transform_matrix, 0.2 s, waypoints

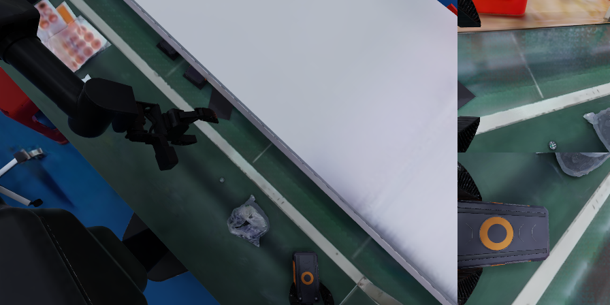R 227 -496 38, 41 40 -82, 71 -70 0, 85. L 358 105 207, 54 -44 -72, -73 18 -66, 105. Camera 278 -67 944, 10 10 -99, 70 -71 0
right matrix: 0.576 0.710 0.405 0.227 0.584 -0.704 0.404 -0.496 0.572 0.004 -0.820 0.038; gripper: 0.085
left matrix: -0.420 -0.730 0.539 0.358 -0.881 0.184 -0.437 0.105 0.220 -0.658 -0.720 0.207; gripper: 0.105

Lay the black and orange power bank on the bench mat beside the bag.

right matrix: 0.580 0.709 0.402 0.226 0.579 -0.706 0.408 -0.498 0.573 -0.004 -0.820 0.017; gripper: 0.044
left matrix: -0.420 -0.731 0.538 0.358 -0.880 0.185 -0.437 0.105 0.219 -0.657 -0.721 0.206
